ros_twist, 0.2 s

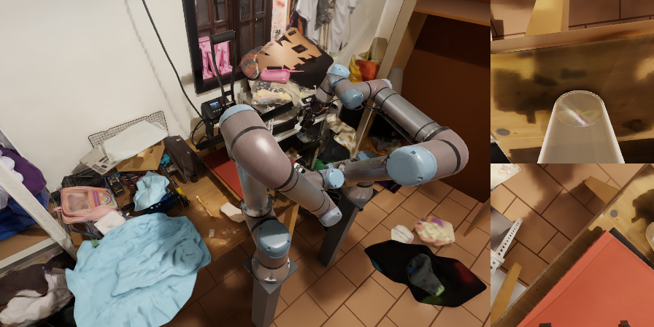R 314 -191 276, 26 27 -93, -63 78 5, 50. L 204 -51 79, 68 -15 -72, 21 98 -1, 88. Camera -302 691 1018, 56 -47 -69, -64 -76 0

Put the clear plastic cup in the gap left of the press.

right_twist: {linear: {x: 0.000, y: 0.000, z: 0.000}, angular: {x: 0.00, y: 0.00, z: 0.00}}
right_gripper: {position: 0.050}
left_twist: {linear: {x: 0.007, y: 0.000, z: -0.008}, angular: {x: 0.02, y: -0.02, z: 0.02}}
left_gripper: {position: 0.048}
